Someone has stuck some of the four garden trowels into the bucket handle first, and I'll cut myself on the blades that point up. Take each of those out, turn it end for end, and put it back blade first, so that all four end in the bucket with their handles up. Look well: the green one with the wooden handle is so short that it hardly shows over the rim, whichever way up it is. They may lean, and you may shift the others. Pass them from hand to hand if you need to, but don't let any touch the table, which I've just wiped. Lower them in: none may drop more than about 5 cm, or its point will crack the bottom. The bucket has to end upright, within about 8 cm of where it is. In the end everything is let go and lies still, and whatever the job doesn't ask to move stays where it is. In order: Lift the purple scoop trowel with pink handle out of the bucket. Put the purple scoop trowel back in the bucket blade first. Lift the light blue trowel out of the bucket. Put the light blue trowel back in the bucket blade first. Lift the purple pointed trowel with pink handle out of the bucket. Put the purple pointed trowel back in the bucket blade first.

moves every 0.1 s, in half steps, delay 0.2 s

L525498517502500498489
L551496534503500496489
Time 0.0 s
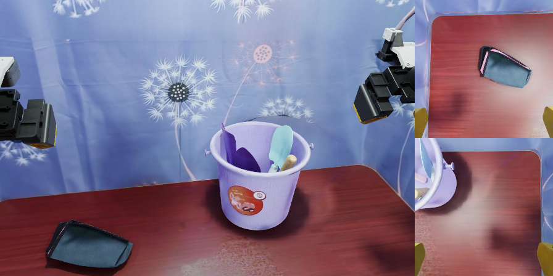C531 R581568375490586550599502516094 L430563349487586549598504518094

L567496545505498495494
L566492551507494493488
L566486551509490496488
L564482551511490494495
L566482551511490494488
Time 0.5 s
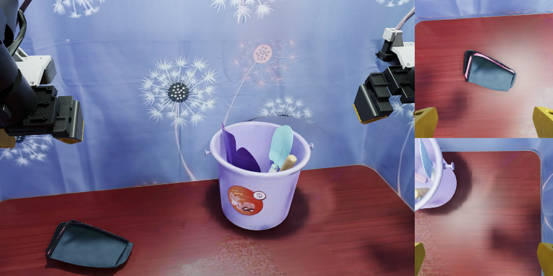C531 R581568375490586550599502516094 L442565355492587549599502514075

L566482549511488494488
L568482549511490494494
L566484551511488494488
L566484551511488494488
L568486549511490494495
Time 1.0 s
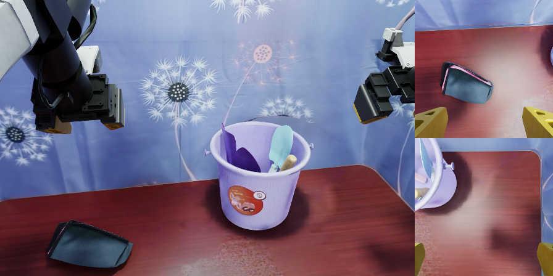C531 R581568375490586550599502516094 L457564365494586551599499514058

L568486549513490494494
L570486550513490494494
L568486549513490494500
L570488550511490494500
L570490550511492494500
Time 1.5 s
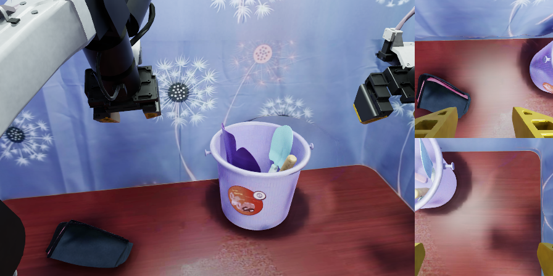C531 R581568375490586550599502516094 L473564375496584555599496515044

L572490550513492494500
L572492550514492492500
L574494549514492492500
L572496548511492494500
L573502546511492494500
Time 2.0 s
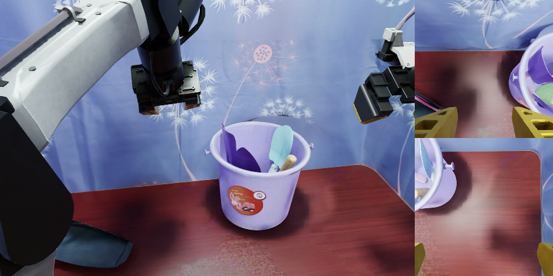C531 R581568375490586550599502516094 L488565384497581558598492516044

L572508548511492494500
L571512546511492494500
L563518544511490494500
L552524538511490494500
L541522532509490496500
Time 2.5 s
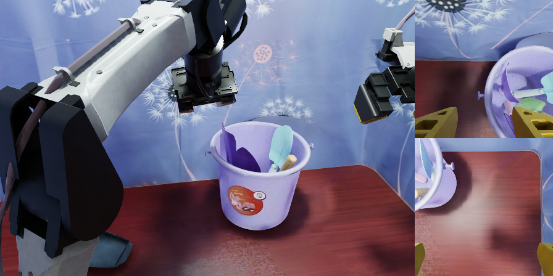C531 R581568375490586550599502516094 L503569394498579562598489517044

L532520524507492497500
L528520522504494499500
L521508516505496497500
L516504513507496497500
L512502510507496497500
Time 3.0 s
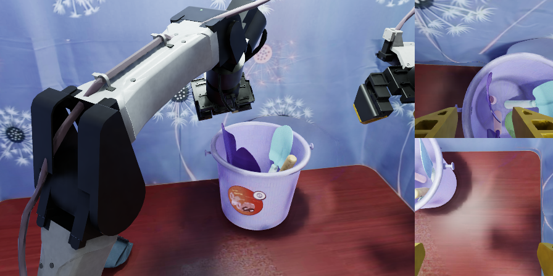C531 R581568375490586550599502516094 L509576399497578563597487520044

L509510508
L507520503
L507524503
L508522501
L506514501
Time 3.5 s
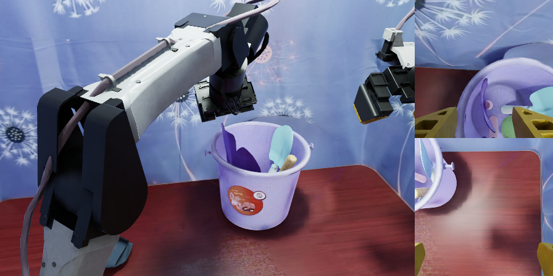C531 R581568375490586550599502516094 L511577401498576565597485521044

L504506499
L504500499
L505500497
L504498499
L504498499
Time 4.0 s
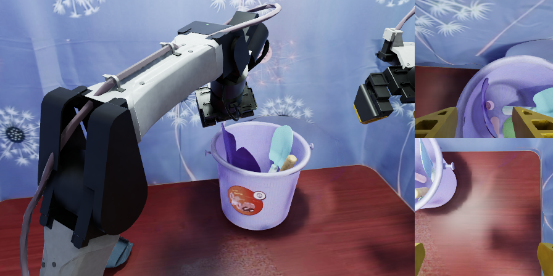C531 R581568375490586550599502516094 L511580401497577564597486521044

L504496499
L504496499
L504496499
L504496499
L504496499
L504496499
L504496499
L505498497
L510516500
L514532503503498496500
L512538500
L507520495
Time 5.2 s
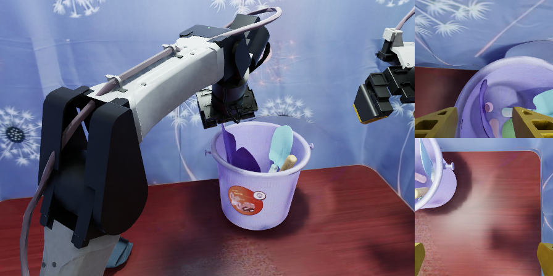C531 R581568375490586550599502516094 L512582402497576565597485521044

L505506495
L506500499
L506502499
L506502499
L506502499
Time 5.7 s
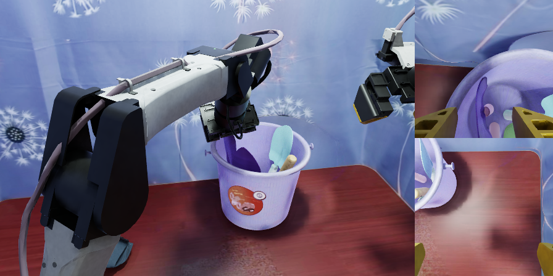C531 R581568375490586550599502516094 L513589403497577564596485522044

L506504499503498496500
L506506499
L506506499
L505502497
L505498497
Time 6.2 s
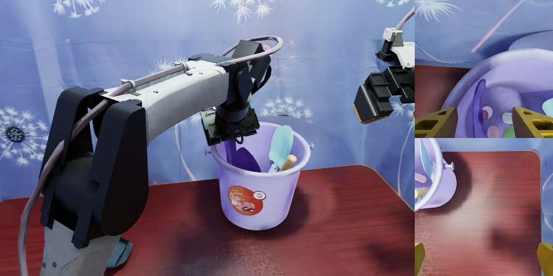C531 R581568375490586550599502516094 L513592404497576565596484523044

L505496497
L505496497
L505494497
L505496497
L505494497
L505494497
L505494497
L505494497
L505494497
L503496496
L502496498
L498494498
L498494498
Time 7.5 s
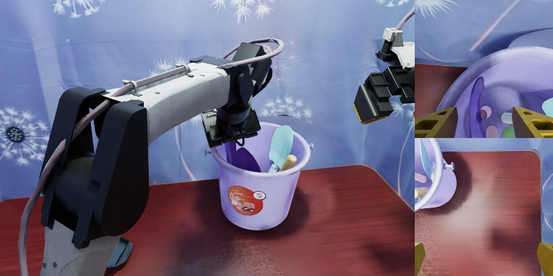C531 R581568375490586550599502516094 L514593404498576565596483523044

L498492498
L498494498
L498494498
L498494498
L498494498
L498494498
L498494498
L498494498
L498494498
L498494498
L498494498
L498494498
L500494498500500500460
L500494498500500500460
L500494500500500500482
L500494500500500500486
L500494500500500500486
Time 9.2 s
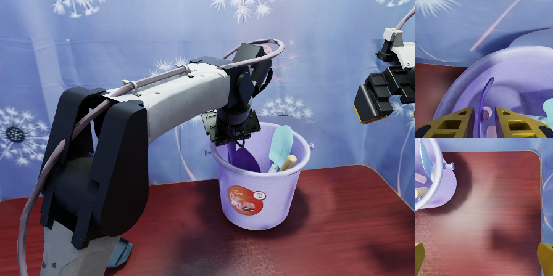C531 R581568375490586550599502516094 L514593404497576565596484523016

L500494500500500500486
L500492500
L500492500
R479506502492504513500 L500468500
R458512506483508527500 L500444500
R446512508477510534493 L502416509505502497490
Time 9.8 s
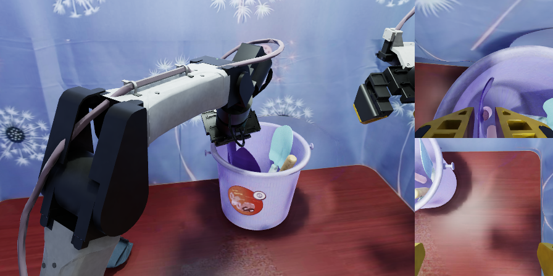C531 R581568375490586550599502516094 L514593404497576565596483523016

R439506509478510539493 L505406515507502495490
R444500508483510535500 L507428518
R437498509482512539500 L505452519512502492490
R429500507478514543500 L505464519523502484490
R423502508473514548493 L492470499528504479490
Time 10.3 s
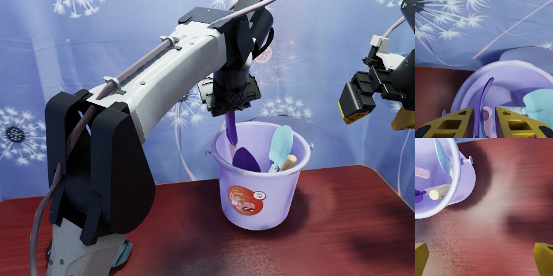C531 R572572376477590538597521508087 L513574402498575566596482523016

R421500509470514549493 L479452474533504478490
R421496509470514549493 L470442456537504475490
R421492509470514549500 L467448449539504475490
R421488507468514549494 L464470442535506478490
R421486507466514549500 L464484440532506480490
